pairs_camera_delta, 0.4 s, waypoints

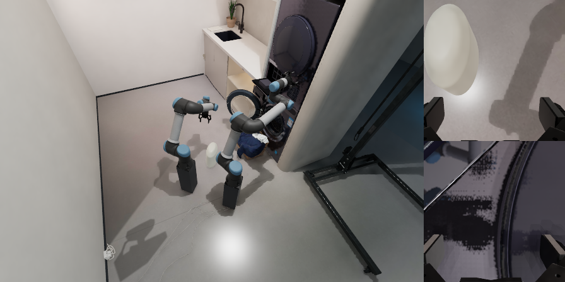R 721 -553 1730, 79 -42 45, -41 -91 -12, 85. L -87 -217 2311, -9 91 41, -98 -16 14, 85. Camera 2073, 0 -67 -74

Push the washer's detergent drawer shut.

R: position x=-12 y=-6 z=-25 rotation rx=+0.2 ry=+0.2 rz=-0.1 grip=+1 | L: position x=+0 y=+0 z=+0 rotation rx=+0.0 ry=+0.0 rz=-0.1 grip=+1
